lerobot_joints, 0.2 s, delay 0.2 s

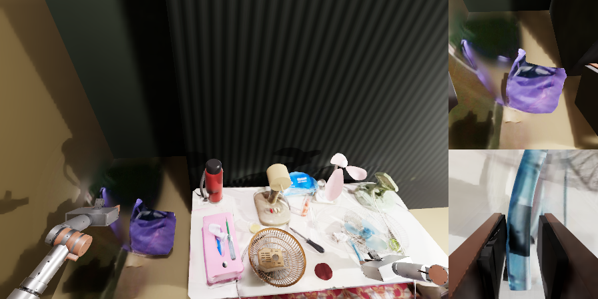R joints -119 47 99 -79 69 35 -31, 494 -607 22, 45 13 -88, 26 -96 -1, 18. L joints -80 -90 92 -101 15 45 -21, 661 458 163, 75 1 -67, 0 -100 -1, 72. Torso joints 426. Base. Camera 149 -1 939, 75 -2 -66, -1 -100 2
{"right_j1.pos": -118.9, "right_j2.pos": 46.6, "right_j3.pos": 99.1, "right_j4.pos": -79.5, "right_j5.pos": 69.0, "right_j6.pos": 35.4, "right_j7.pos": -31.3, "right_grip.pos": 25, "left_j1.pos": -80.4, "left_j2.pos": -90.1, "left_j3.pos": 92.2, "left_j4.pos": -101.1, "left_j5.pos": 14.7, "left_j6.pos": 44.9, "left_j7.pos": -20.8, "left_grip.pos": 100, "t1.pos": 426.0, "forward.pos": 0.0, "left.pos": 0.0, "turn_left.pos": 0.0}

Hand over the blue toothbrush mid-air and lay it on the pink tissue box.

{"right_j1.pos": -122.2, "right_j2.pos": 46.4, "right_j3.pos": 100.3, "right_j4.pos": -81.5, "right_j5.pos": 70.2, "right_j6.pos": 34.5, "right_j7.pos": -31.6, "right_grip.pos": 3, "left_j1.pos": -80.4, "left_j2.pos": -90.1, "left_j3.pos": 92.2, "left_j4.pos": -101.1, "left_j5.pos": 14.7, "left_j6.pos": 44.9, "left_j7.pos": -20.8, "left_grip.pos": 100, "t1.pos": 426.0, "forward.pos": 0.0, "left.pos": 0.0, "turn_left.pos": 0.0}
